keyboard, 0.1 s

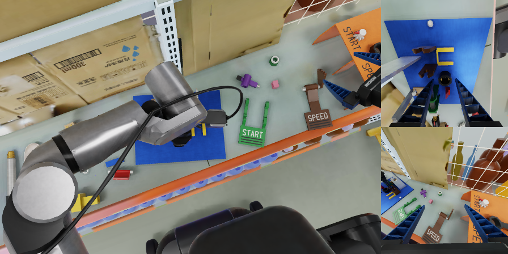R 362 679 267, -53 59 61, 75 0 66, 101. L -33 809 150, 0 100 0, 7 0 -100, 51. Camera 846, 0 98 19, 100 0 0

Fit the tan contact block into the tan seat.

L> f1 x1
